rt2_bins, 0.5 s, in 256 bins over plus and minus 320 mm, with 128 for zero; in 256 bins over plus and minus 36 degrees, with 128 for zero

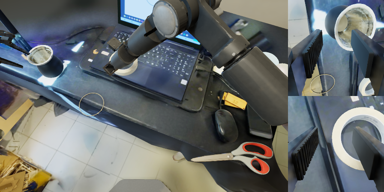R 629 74 85, 34 41 -84, 76 -65 0, 43. L 612 346 141, 28 -13 -95, 86 -41 31, 37. Camera 307 -27 546, 41 0 -91, 0 -100 0

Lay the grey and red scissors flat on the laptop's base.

0 128 125 131 126 126 130 104 128 128 128 128 128 128 125
